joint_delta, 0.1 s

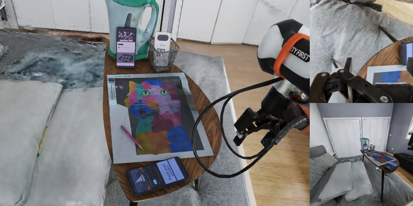R joints -6 -35 -24 -143 -3 99 -31, 288 -148 146, -13 26 -96, -12 95 27, 88. Camera -111 202 702, 70 -15 -70, -12 -99 10

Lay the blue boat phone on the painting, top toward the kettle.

R506491498501502495480500
